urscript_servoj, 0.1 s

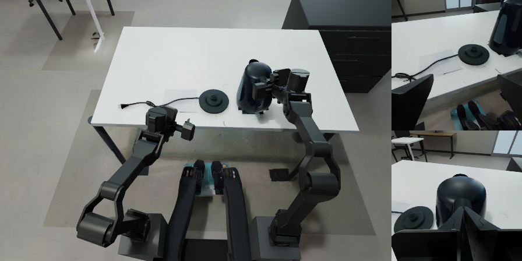R joints -3 101 80 -2 -15 -7, 538 -233 235, 90 21 -38, 24 -97 1, 2. L joints -15 76 46 3 5 3, 393 127 178, 83 -32 -45, -36 -93 0, 86. Camera -119 40 900, 53 2 -85, 2 -100 -1
servoj([-0.0530, 1.7613, 1.3883, -0.0276, -0.2678, -0.1193]) # right
rq_move(249) # right
servoj([-0.2653, 1.3269, 0.7992, 0.0576, 0.0859, 0.0470]) # left
rq_move(1) # left

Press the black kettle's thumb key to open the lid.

servoj([-0.0566, 1.7772, 1.3986, -0.0264, -0.2745, -0.1157]) # right
rq_move(255) # right
rq_move(0) # left
